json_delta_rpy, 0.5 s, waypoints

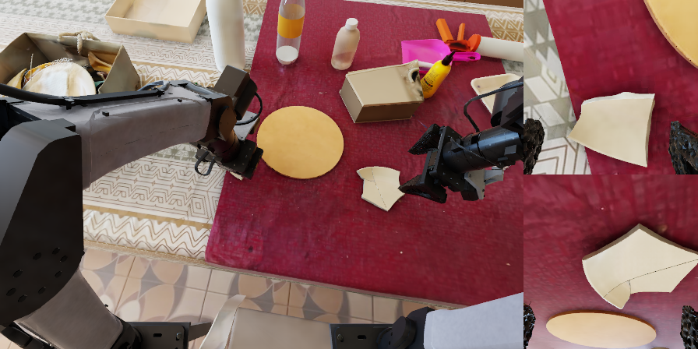R 315 -301 70, 22 34 -91, -91 42 -6, 93. L 353 60 22, 21 -10 -97, -39 -92 1, 80. Camera 54 3 551, 46 -1 -89, 1 -100 1

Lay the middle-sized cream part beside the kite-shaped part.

{"right": {"grip": 1.00}, "left": {"position": {"x": -3.8, "y": 2.0, "z": -4.2}, "rotation": {"roll": 0.3, "pitch": 0.5, "yaw": -0.2}}}
